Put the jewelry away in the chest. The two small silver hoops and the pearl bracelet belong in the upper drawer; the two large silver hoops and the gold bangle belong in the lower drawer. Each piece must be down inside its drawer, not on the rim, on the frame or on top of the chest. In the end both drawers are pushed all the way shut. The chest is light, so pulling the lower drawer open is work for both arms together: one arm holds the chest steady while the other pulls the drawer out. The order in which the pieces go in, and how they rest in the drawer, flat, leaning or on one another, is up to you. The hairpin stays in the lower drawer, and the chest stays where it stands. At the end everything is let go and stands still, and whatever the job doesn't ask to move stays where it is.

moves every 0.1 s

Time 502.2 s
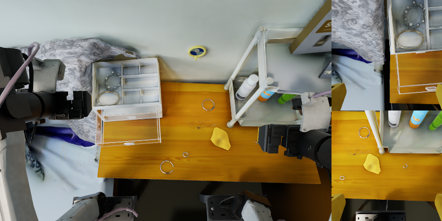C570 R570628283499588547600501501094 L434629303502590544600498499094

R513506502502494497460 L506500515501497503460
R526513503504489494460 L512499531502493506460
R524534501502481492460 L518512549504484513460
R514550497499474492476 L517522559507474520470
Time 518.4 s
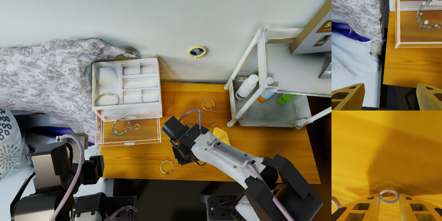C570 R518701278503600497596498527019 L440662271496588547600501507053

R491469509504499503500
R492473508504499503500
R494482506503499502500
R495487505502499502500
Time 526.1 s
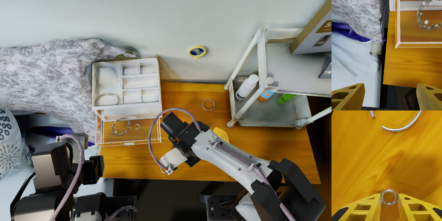C570 R518697280503600498441504581017 L440662271496588547600501507053

R493487505503501503500
R492487506503501503500
R493487505503501503500
R493487505503500503500
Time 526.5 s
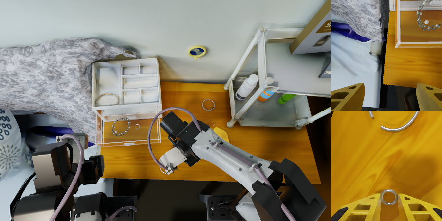C570 R517696280502600498441503581017 L440662271496588547600501507053

R494490504503501503500
R496494502
R498498501
hold
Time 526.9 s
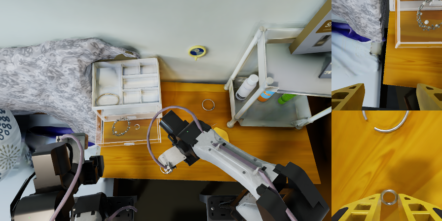C570 R516694281500600500441500581017 L440662271496588547600501507053

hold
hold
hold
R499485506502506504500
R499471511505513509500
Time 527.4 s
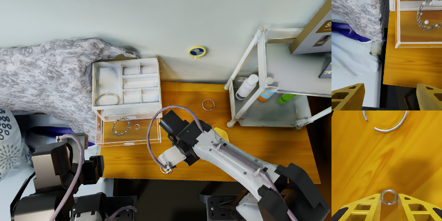C570 R516692281499600502443498582017 L440662271496588547600501507053

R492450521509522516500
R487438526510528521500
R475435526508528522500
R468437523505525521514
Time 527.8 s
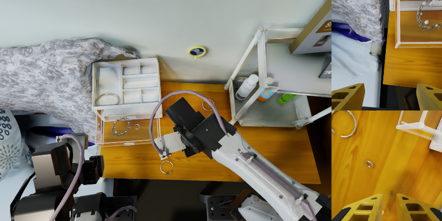C570 R512673289484597517463478590013 L440662271496588547600501507053

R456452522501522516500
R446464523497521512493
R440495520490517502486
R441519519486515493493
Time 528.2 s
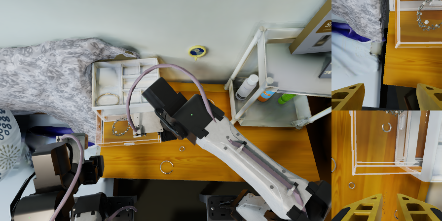C570 R493657298476595522486475596013 L440662271496588547600501507053

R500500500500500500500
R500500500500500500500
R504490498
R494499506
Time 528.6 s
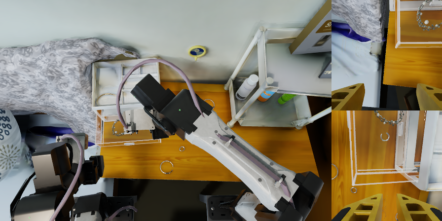C570 R490655298475594522487475596013 L440662271496588547600501507053

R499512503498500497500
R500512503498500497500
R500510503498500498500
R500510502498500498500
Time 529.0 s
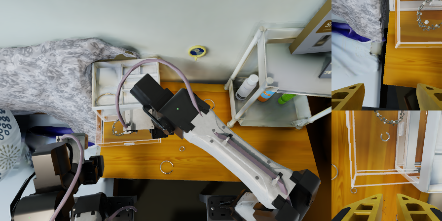C570 R490656298476595521487475596013 L440662271496588547600501507053

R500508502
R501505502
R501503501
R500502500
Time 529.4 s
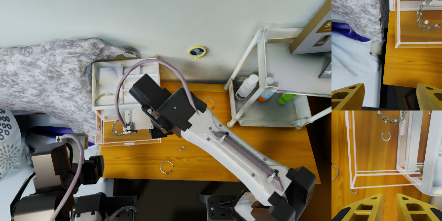C570 R490658298477595520487477596013 L440662271496588547600501507053

hold
R513504495501496499519
R525505491502492499519
R537517484500486495509
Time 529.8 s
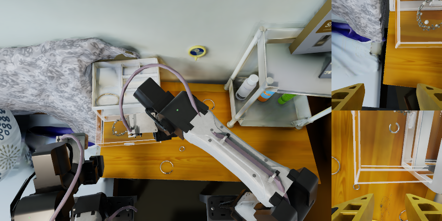C570 R493661297480596518484479596031 L440662271496588547600501507053

R539522482500481493500
R539538481496477489500
R539550481493474485500
R534557482491477485500
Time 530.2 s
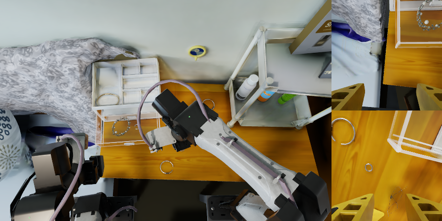C570 R508675290491599508462489592031 L440662271496588547600501507053

R527560483490480486500
R518558487492487489500
R512553489494493492500
R508542493498496496500
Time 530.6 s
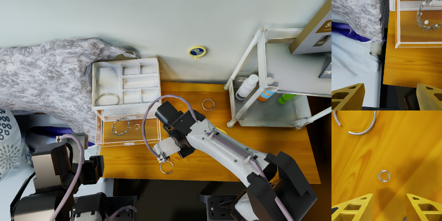C570 R512692286500600499450501587031 L440662271496588547600501507053

R506535495499498497500
R506521496499499498500
R505511496
R504504497
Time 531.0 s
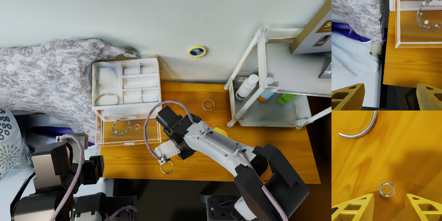C570 R513700286501600498450503586031 L440662271496588547600501507053

R503503498
R504503498
R504503498
R503502498
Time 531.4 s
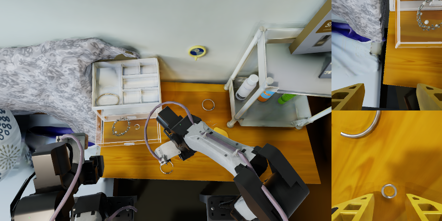C570 R514701285502600497450503586031 L440662271496588547600501507053

hold
hold
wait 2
R499504500502499501500
R499509500503499502500
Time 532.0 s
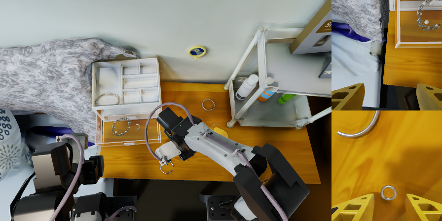C570 R514702285502600498449502586031 L440662271496588547600501507053

R503510497501499500500
R506508494498499498500
R507508493497499497500
R508511491496500496500
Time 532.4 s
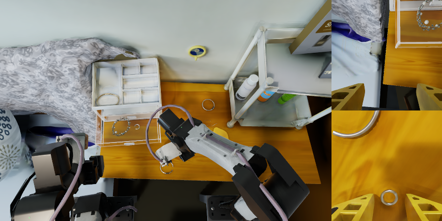C570 R514704285501600500448501586031 L440662271496588547600501507053

R508510491496500496480
R508510491497500496480
R509510490496500496490
R509510490496500496500
